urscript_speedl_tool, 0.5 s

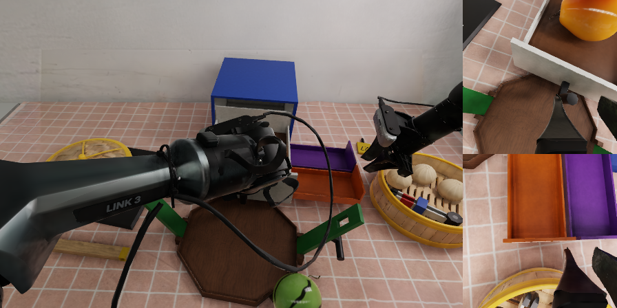R 317 429 451, -44 87 21, 16 -15 98, 27. L 29 381 347, -1 81 58, 95 -17 25, 45. Camera 510, 1 67 74, 100 -1 0

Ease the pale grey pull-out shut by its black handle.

speedl(in_tool([0.000, 0.000, 0.000, 0.00, 0.00, 0.00]), a=5) # right
rq_move(186) # right
speedl(in_tool([-0.031, -0.005, 0.000, 0.00, 0.12, 0.35]), a=5) # left
rq_move(141) # left
